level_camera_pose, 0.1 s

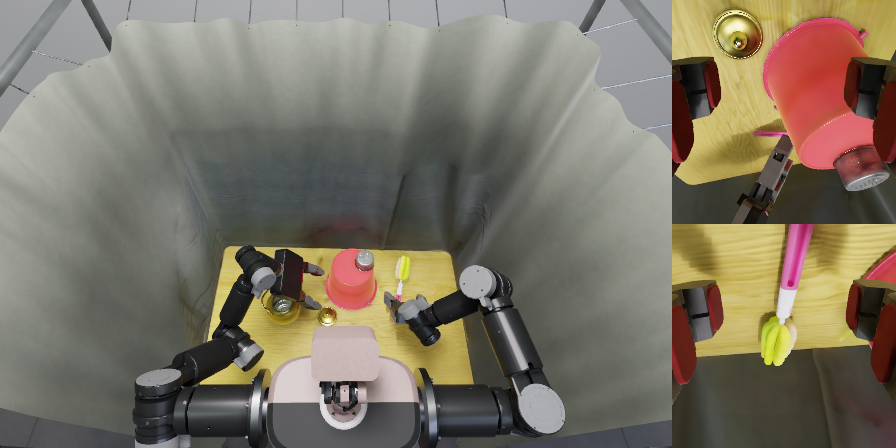R 253 1382 559, -1 80 60, -99 -8 8, 106. L -71 1275 547, 43 89 14, 9 -20 98, 106. Camera 1445, 0 84 55, 100 0 0
R563845390499580560401492508106 L482819387543589514509480598106

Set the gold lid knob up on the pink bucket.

L480835377547588500506497600106
